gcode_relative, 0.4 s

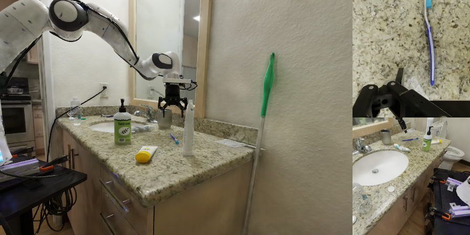R 503 -492 89, -33 -21 -92, -52 86 -1, 88. Camera -282 -843 221, 91 39 -15, 40 -92 4

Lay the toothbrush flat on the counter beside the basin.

G91 G1 X0.2 Y0.2 Z5.5 A-0.1 B0.0 C-0.1 S88.2
